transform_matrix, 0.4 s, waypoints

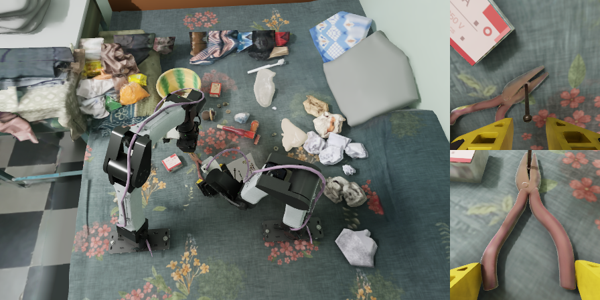R 221 15 13, 64 45 -62, 58 -81 2, 71. L 322 78 76, -1 1 -100, 99 -15 -1, 25. Camera -169 -22 981, 45 -3 -89, -7 -100 -1
right matrix: 0.497 0.584 0.642 0.221 0.375 -0.811 0.448 0.015 0.783 0.018 -0.622 0.013; gripper: 0.071
left matrix: 0.147 0.989 -0.008 0.322 0.989 -0.147 0.007 0.078 0.006 -0.009 -1.000 0.076; gripper: 0.025

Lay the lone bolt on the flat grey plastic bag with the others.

right matrix: 0.497 0.584 0.642 0.221 0.374 -0.811 0.449 0.016 0.783 0.017 -0.622 0.013; gripper: 0.069
left matrix: 0.147 0.988 -0.042 0.321 0.989 -0.146 0.024 0.078 0.018 -0.045 -0.999 0.064; gripper: 0.007
